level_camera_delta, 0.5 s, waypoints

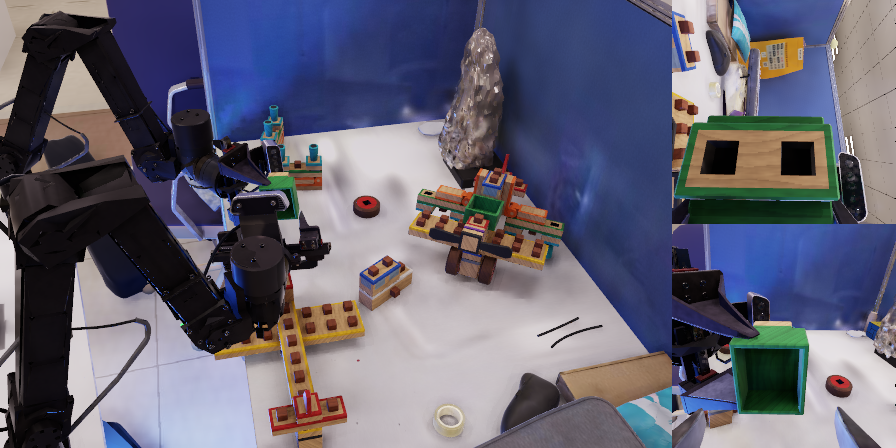R -87 580 731, 4 0 100, 99 -12 -4, 72. L -106 586 788, 76 -6 -65, -10 -100 -1, 63. Camera 740, 0 63 78, 100 0 0

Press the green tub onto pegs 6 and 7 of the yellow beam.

R500500500500500500501 L502495502499498498459
